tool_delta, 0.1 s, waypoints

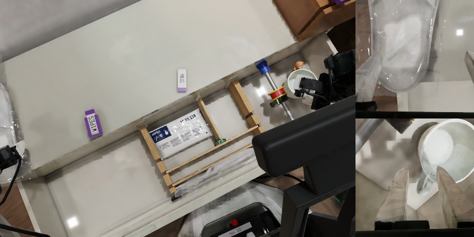R 407 846 234, -15 97 20, 27 -15 95, 34. L -431 691 45, -17 88 44, 91 -3 41, 98. Camera 762, 0 98 19, 100 0 0

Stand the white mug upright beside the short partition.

R502502499499501500500 L503486502500502505501
